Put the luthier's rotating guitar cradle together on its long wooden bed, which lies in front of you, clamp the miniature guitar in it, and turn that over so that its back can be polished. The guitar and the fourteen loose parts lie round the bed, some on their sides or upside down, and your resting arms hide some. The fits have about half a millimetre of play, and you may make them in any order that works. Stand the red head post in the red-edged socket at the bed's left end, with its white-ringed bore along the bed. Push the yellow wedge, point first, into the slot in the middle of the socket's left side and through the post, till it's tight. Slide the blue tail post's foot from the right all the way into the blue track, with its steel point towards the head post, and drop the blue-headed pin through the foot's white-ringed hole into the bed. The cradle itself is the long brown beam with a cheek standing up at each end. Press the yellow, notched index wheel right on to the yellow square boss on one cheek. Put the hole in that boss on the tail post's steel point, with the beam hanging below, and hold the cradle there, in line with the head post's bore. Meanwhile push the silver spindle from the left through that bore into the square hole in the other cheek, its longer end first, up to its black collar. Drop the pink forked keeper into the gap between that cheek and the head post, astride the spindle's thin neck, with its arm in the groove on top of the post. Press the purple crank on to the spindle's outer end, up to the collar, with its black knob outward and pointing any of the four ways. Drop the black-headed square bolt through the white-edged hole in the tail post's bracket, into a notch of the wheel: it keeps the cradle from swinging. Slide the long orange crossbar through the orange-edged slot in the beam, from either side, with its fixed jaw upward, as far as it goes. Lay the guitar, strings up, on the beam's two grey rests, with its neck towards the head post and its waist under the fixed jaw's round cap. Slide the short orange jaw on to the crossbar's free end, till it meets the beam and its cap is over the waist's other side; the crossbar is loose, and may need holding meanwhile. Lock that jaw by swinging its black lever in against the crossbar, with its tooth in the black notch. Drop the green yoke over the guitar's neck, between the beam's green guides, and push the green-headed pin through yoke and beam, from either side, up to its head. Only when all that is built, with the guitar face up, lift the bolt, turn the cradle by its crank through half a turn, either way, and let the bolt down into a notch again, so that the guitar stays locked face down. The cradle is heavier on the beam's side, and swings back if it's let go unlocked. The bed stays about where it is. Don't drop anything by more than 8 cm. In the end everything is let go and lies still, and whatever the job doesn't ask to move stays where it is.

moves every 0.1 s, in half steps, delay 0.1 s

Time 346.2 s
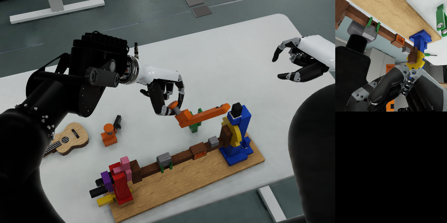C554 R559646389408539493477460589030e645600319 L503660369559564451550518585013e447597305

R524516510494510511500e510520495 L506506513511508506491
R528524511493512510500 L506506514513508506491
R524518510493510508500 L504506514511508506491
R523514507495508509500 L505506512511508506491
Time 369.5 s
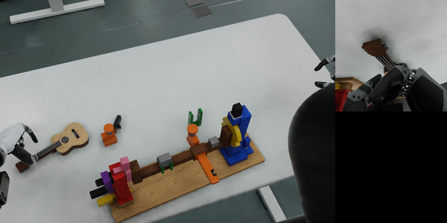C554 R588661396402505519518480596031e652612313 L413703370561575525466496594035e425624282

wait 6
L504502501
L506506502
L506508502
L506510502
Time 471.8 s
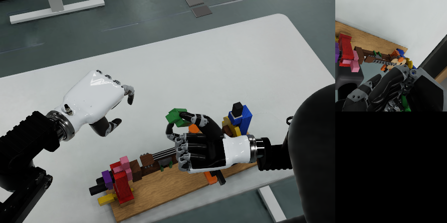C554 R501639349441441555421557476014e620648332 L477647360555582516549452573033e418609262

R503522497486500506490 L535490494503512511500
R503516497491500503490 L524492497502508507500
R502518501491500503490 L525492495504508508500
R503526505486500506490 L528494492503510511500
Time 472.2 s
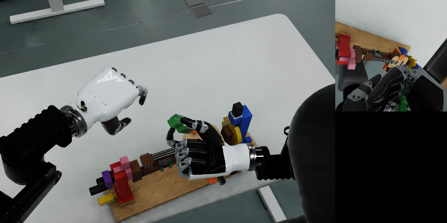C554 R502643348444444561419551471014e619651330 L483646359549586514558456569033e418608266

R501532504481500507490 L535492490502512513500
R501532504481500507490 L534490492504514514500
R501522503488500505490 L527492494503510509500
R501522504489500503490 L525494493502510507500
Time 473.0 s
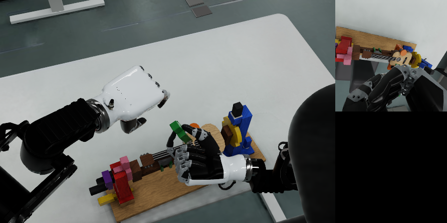C554 R502651350447453571416539463014e617657326 L491644357538592511572463560033e419606270

R500516506491500503490 L521496494502508507500
R501514504491500501490 L516496495500506506500
R501510504493500502490 L516498495502506507500
R501508504493500502490 L516498495503506505500
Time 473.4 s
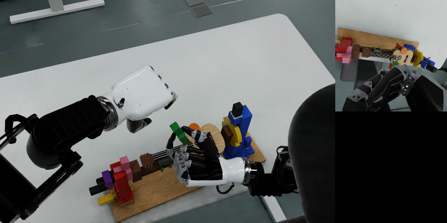C554 R502655351448457574415535460014e616659325 L494644356532594510576467556033e420605273

R501504504493500502490 L516500495501506504500
R501504504495500503490 L516500497501506504500
R501506504495500503490 L516498495501506504500
R501506504493500502490 L514498496503504505500
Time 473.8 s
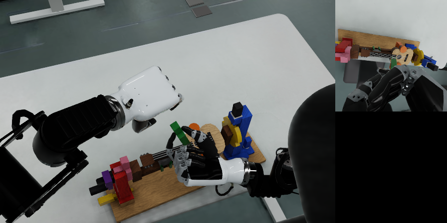C554 R502655352448459575415532458014e616659324 L496644355530595510579469554033e421605274

R501504504493500502490 L514500496503504505500
R501504504 L514500494501506504500
R501506504495500503490 L514500494501506504500
R501506504493500502490 L514500496501504504500
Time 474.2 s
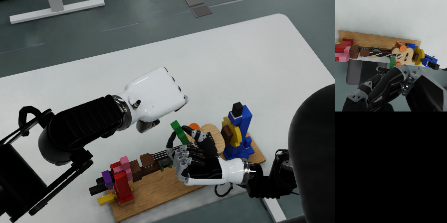C554 R503656353449461577414529457014e615660324 L498644355527596510581471551033e421604276

R499504504493500502490 L514500496501504504500
R499504504493500502490 L514498496503506505500
R501506504 L514498496501506504500
R501504503 L510500495
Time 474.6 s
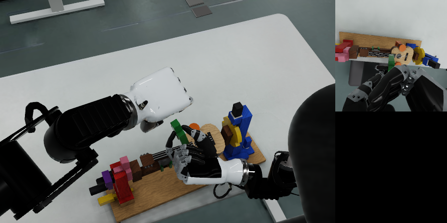C554 R502657353449464578414526456014e615661323 L500644354524596511583474549033e422604277

L505500497
hold
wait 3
L504504499
L504508499
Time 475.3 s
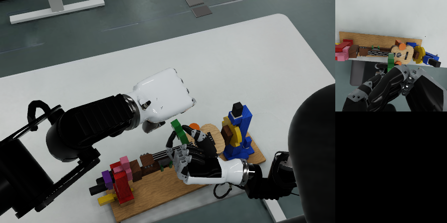C554 R503657354449464578414525456014e614661323 L501644354524597510584475548033e423604278

L504510501
L504510499
L504510499
L504510499
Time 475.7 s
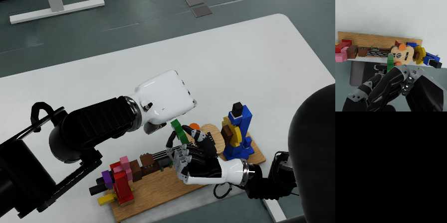C554 R503657354449464578414525456014e615661323 L501645354524597510584475548033e423604279

L504510499502502501500
L504510499
L505510497
L505510497
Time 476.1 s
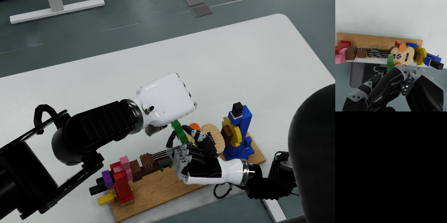C554 R503657354449464578414525456014e615661323 L502647355523597511584474548033e423605279

L504510499
L504510499
L503510499
L503512499
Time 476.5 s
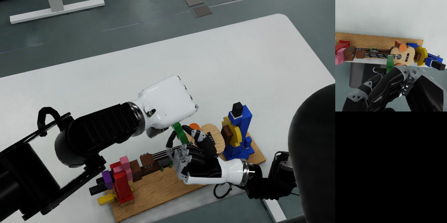C554 R503657354449464578414525456014e615661323 L502649355523597511584474547033e423606280

L504512499
L504510499
L504510499500502500500
L504510499
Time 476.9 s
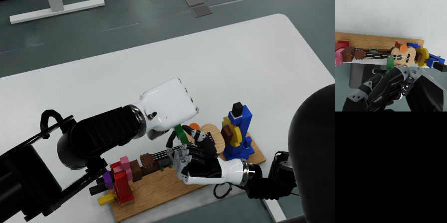C554 R503657354449464578414525456014e615661323 L503651355523597511585474547033e423607280

L502506501
hold
hold
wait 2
L500500500500500500469
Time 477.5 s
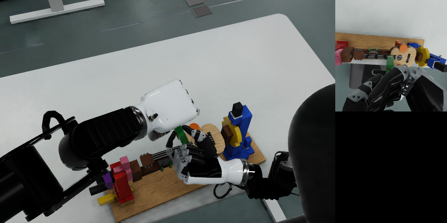C554 R503657354449464578414525456014e615661323 L503652355523597511585474547033e423607280

L500500500500500500469
L500500500500500500490
L500500500500500500490
L500500500500500500490
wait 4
R500500500500500500529
R500500500500500500529
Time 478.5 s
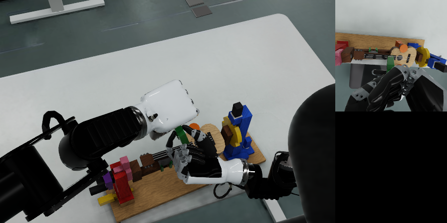C554 R503657354449464578414525456015e615661323 L503652355523597511585475547014e423607280

R500500500500500500518
R500500500500500500505
hold
hold
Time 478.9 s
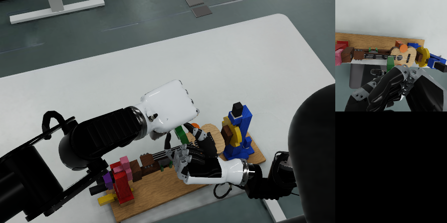C554 R503657354449464578414525456032e615661323 L503652355523597511585475547014e423607280

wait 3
R506504489
R512510481
R514512481
R519510485
R523508486
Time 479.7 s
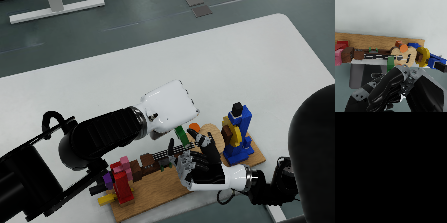C554 R505659350449464578414525456033e617661321 L503652355523597511585475547014e423607280

R525510487
R523510488
R523508486 L498502499499502504490
R524504484 L494504498498504508490
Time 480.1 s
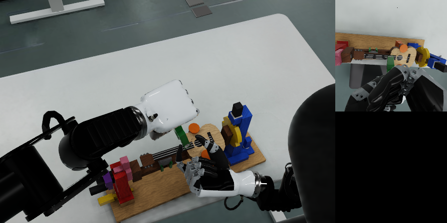C554 R509660348449464578414525456033e621661319 L503652355523597510585475547014e423607281

R526504485 L494502500499504508490
R526504485 L492502499498502508490
R526504483 L492504499498502508490
R519502487 L494502500498502506490
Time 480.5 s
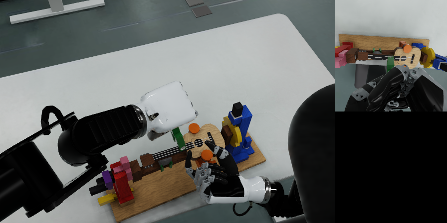C554 R514661344449464578414525456033e625659318 L501653354517598508587481545014e424606281

R518506495508498494500e518478510 L489506496499504510490
R523506501516498488500e524468518 L480510491497504516490
R525504506519498485500 L475510492496504518490
R528500505524494484500 L484508497496506518490
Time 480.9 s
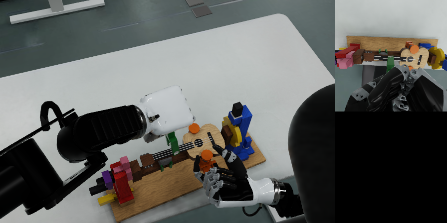C554 R519662343446461574417535457033e630655319 L498656353508600505590490543014e424604282

R530498505529490482500 L494508500496508520490
R521498507519494487500 L502504501498508514490
R521498507521494488500 L502498501499504504490
R524496503528490486500
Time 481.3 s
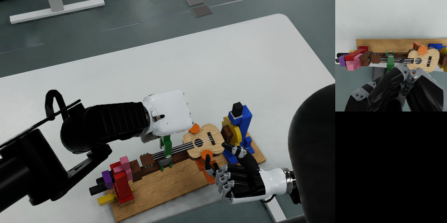C554 R523662344437456564424550459033e634648321 L497657352500600503592499539014e426602284

R520498509521496488500
R520500509520496490500
R524502503527492488500e512460514
R520502509522494490500e508464515
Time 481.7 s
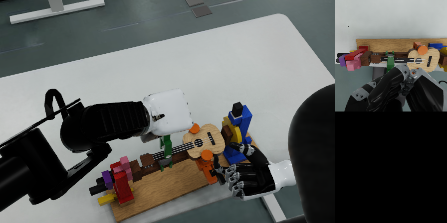C554 R527663344431452554430561464033e637643322 L497657352500600503592499539014e426602284

R522502511521494492500
R525504508526492491500
R522506509521496492500
R521506507521496492500
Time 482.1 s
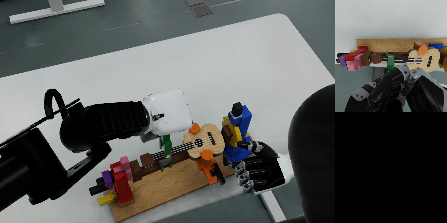C554 R532664346425449542436571471033e638637324 L497657352500600503592499539014e426602284

R523508505526494491500e503470509
R523508507523494493500e502470513
R522506511525494493500
R524510510527494494500
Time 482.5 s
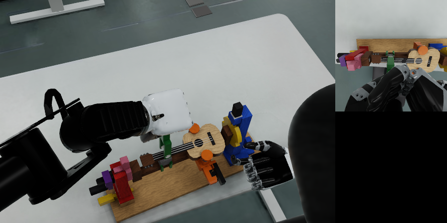C554 R536666347420447530441578481033e639633325 L497657352500600503592499539014e426602284

R523510507523496495500
R522508509523496495500
R524508510527494494500e499476508
R520506510525496495500e499476510
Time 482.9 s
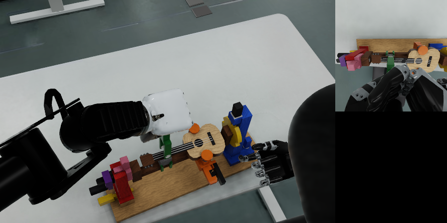C554 R541669348417447517445583493033e640631325 L497657352500600503592499539014e426602284

R520506510527496494500
R524508510529494495500
R522506511523496495500
R521504513523496495500
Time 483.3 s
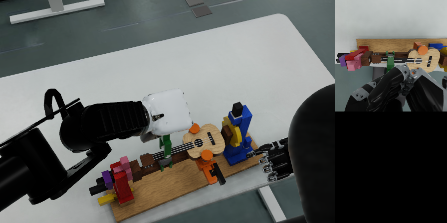C554 R545671349414449503449586507033e641627326 L497657352500600503592499539014e426602284

R524506512528494496500
R519504512524496497500
R519504512522498497500
R524506512529496495500
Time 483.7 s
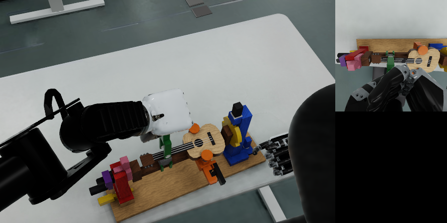C554 R550673352412453490452585522033e642626325 L497657352500600503592499539014e426602284

R520504510524498497500
R520504510522498497500
R524510512527494494500
R519506512522496497500
